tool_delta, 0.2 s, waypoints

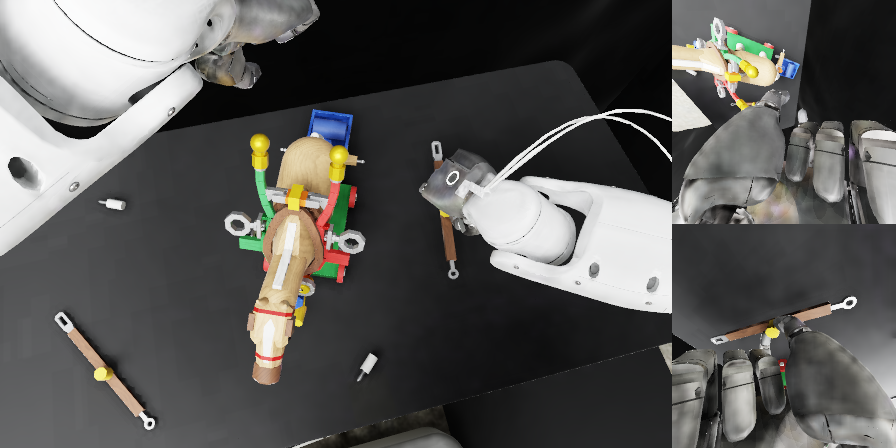R 183 661 262, 27 95 16, 51 0 -86, 17, tips -38 -88 192, -36 -111 192, -18 -80 94, 2 -81 88, 23 -81 82. L -69 341 299, -20 90 38, 60 -19 78, 32, tips -41 80 195, -40 119 196, -17 77 97, 3 78 91, 24 78 85. Camera 727, 0 94 34, 100 0 0

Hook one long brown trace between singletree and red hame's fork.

R490486481496470519483l500500500 L501500500500500500501t500500500i500500500l500500500
